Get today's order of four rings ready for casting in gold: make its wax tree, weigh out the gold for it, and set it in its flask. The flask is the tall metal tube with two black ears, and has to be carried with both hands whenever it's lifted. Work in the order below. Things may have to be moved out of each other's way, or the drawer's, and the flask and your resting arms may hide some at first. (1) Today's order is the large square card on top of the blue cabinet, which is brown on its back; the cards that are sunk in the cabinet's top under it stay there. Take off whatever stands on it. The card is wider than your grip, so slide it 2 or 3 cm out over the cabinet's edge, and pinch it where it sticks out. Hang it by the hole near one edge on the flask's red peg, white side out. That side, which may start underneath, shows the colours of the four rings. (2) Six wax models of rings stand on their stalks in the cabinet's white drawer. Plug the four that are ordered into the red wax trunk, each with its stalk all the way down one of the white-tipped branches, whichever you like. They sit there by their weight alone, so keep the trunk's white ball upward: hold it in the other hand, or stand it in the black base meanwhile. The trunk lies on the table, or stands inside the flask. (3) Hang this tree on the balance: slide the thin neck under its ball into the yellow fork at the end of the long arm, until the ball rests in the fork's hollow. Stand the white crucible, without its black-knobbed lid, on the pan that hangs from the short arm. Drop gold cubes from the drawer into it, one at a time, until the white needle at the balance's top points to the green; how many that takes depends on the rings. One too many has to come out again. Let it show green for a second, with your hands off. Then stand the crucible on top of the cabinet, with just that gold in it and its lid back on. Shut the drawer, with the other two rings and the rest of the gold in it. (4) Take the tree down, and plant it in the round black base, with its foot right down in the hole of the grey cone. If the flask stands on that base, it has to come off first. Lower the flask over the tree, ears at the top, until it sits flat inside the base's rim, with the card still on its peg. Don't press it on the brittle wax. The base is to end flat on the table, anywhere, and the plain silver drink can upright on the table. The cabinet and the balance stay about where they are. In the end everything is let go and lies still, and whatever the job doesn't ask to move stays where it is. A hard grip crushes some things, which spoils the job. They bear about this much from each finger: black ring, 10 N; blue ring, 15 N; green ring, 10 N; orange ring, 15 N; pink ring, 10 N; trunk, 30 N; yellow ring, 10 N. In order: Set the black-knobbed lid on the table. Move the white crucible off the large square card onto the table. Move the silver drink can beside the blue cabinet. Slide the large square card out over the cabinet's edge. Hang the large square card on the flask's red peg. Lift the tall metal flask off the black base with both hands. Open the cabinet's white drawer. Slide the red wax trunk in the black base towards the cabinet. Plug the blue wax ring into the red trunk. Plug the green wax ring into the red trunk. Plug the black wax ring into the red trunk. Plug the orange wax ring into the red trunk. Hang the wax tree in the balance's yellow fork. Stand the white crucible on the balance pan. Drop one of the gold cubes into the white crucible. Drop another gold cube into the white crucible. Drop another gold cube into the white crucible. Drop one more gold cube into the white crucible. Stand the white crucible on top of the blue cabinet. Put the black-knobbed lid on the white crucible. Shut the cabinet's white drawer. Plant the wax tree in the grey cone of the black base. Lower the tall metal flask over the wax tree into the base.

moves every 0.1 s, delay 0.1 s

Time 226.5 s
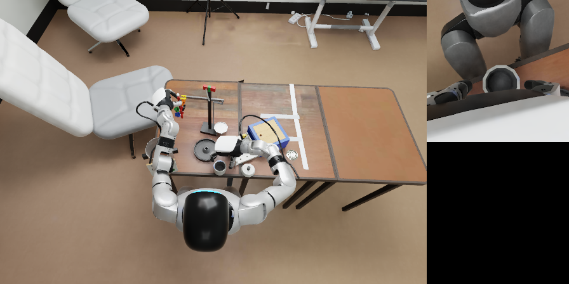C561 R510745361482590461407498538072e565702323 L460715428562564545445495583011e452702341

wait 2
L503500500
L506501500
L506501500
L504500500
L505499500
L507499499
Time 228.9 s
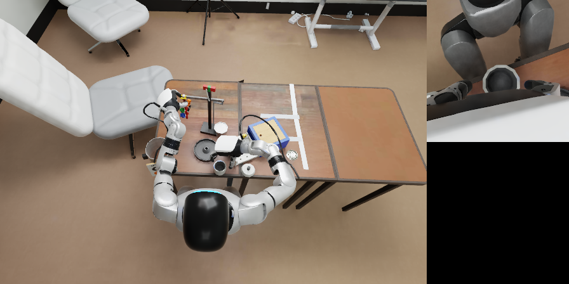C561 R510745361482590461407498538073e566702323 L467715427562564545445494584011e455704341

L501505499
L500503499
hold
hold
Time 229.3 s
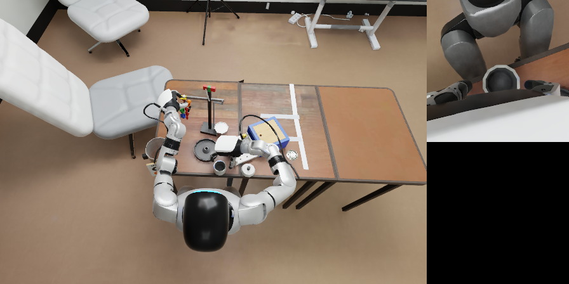C561 R510745361482590461407498538073e566702323 L467716427562564545445495584011e455704341

hold
R498509500 L500502500
R497517500 L501503500
R498523501 L501503500
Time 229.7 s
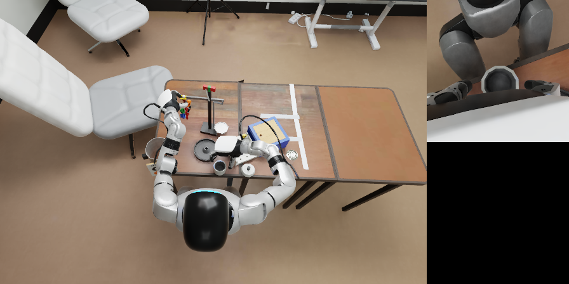C561 R509747361481590461407497538073e565703323 L467716427562564545445495583011e455704341

R499524501501500498500 L501502500
R500517500 L501502500
R501509500 L501502500
R500503500500500498494 L501501500500500500521
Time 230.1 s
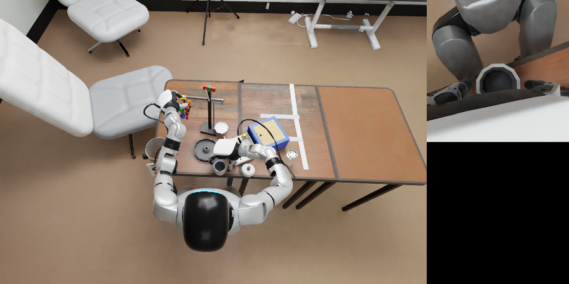C561 R509753361481590461408497538073e564706324 L467717427562564545445495583011e455705341

R500502499500500499494 L502501500500500500521
R500502499 L494499494500500500508
R500502498 L485496489
R500501499500499499475 L478492486
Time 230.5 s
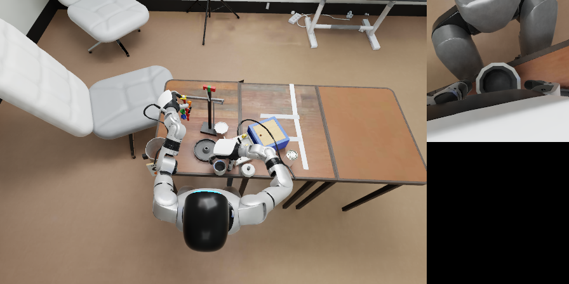C561 R509753361482591462408498539073e564706323 L466717426562564545445495583019e454705341

R500501499500499499475 L477489486
R500501499500499499493 L475487487
R500501500500500499494 L473483489
R500491499500500499494 L477484491
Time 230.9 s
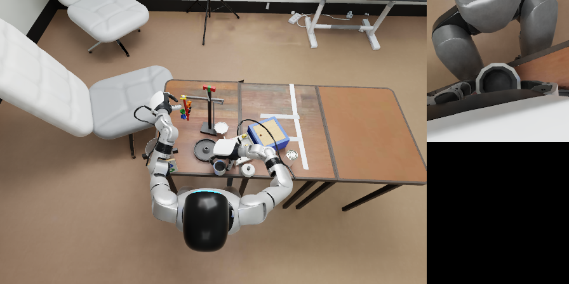C561 R509753361482591462408498538059e564706323 L458713422562564545445494583019e447706338

R500480499500500500504 L477486492
R499471497499502501500 L489490495
R498468497499504502500 L497493498
R496469500500507502500 L500496499
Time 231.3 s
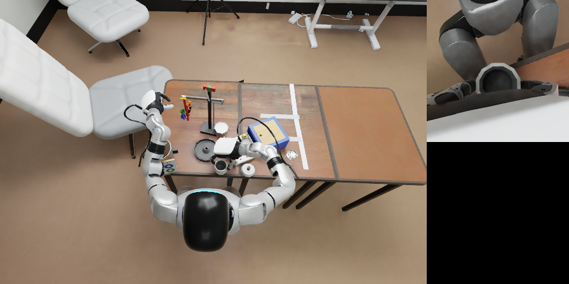C561 R510748360484591461408501539059e566703323 L451710420561565545445494583019e442704337

R492467505501509503500 L499496499
R489468510501511503500 L498496500
R487468514501512504500 L497497500
R490473517501513503500 L498498500
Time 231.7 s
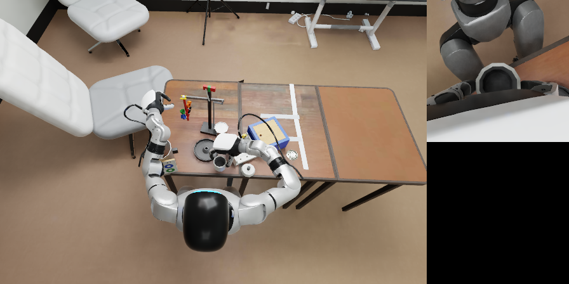C561 R508739361479591463412500548059e569700321 L452709420562565545445494583019e442704337

R495478518501513502500 L499498500
R500483519501514501500
R502486519501514501500
R505489523501517501500
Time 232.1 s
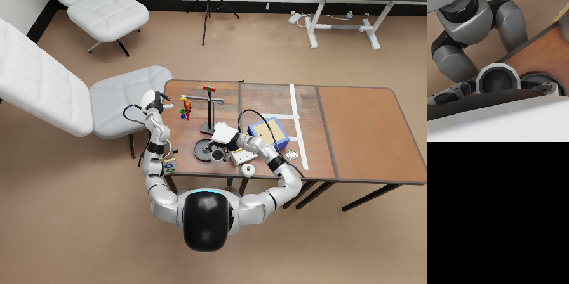C561 R506733366473590466420499560059e569698321 L451709420562564545445495583019e442704337

R507490525501519501500
R511492529502522500500
R514493532502523500500e498505501
R516493534503524500500e497506502
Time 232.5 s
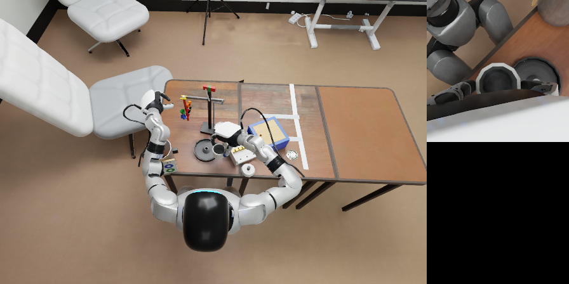C561 R508731373466589471435500576059e569698321 L451709420562564545445495583019e442704337

R517493534503524500500
R521494534503525499500
R519495532503524499500
R519495533504525499500
